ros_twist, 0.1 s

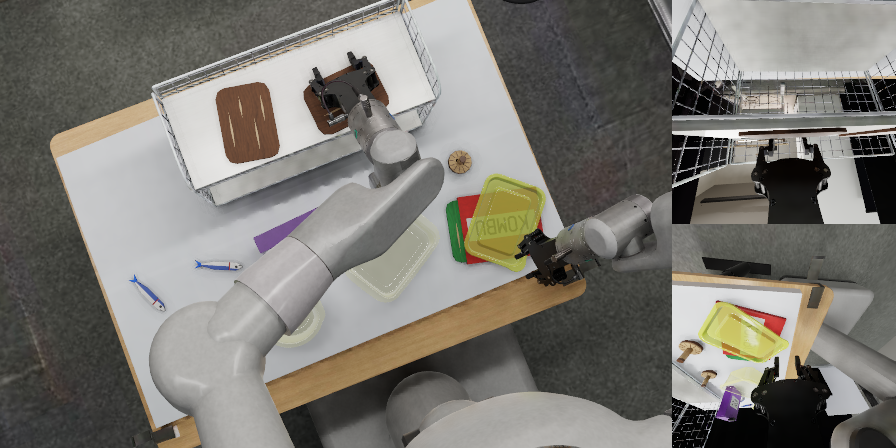R 197 -221 74, -5 29 -96, -99 -10 3, 29. L 580 -39 215, 74 2 -67, -3 100 -1, 49. Camera 285 88 1378, 7 -3 -100, -38 -92 0

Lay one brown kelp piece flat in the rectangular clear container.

right_twist: {linear: {x: 0.000, y: 0.000, z: 0.000}, angular: {x: 0.00, y: 0.00, z: 0.00}}
right_gripper: {position: 0.029}
left_twist: {linear: {x: -0.063, y: -0.009, z: 0.000}, angular: {x: 0.05, y: -0.03, z: -0.24}}
left_gripper: {position: 0.050}
